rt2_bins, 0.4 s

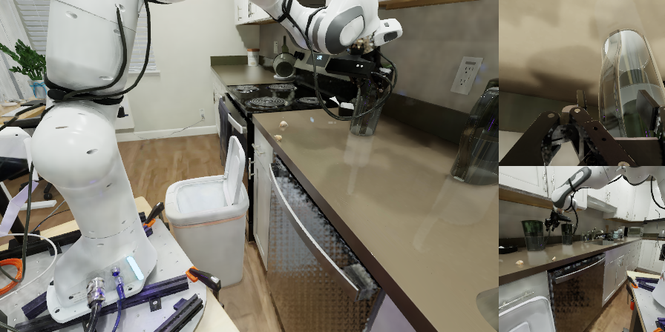R 793 -123 179, 56 -4 -83, 8 100 1, 54. Camera -15 -499 349, 55 69 -48, 78 -62 0

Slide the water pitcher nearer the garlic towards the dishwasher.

0 128 128 128 128 128 129 215
